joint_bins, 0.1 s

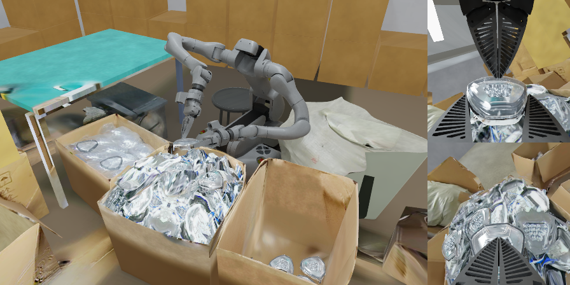R joints 66 -34 -112 -127 164 32 -53, 599 68 681, 68 28 -67, -13 -86 -49, 0. L joints 48 50 42 -130 -9 17 41, 597 97 632, 97 -19 13, -10 -87 -49, 116. Camera 1476 1079 1552, -61 -56 -56, -68 73 0

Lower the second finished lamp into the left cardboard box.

128 128 128 128 129 129 127 0 128 128 128 128 128 128 128 164
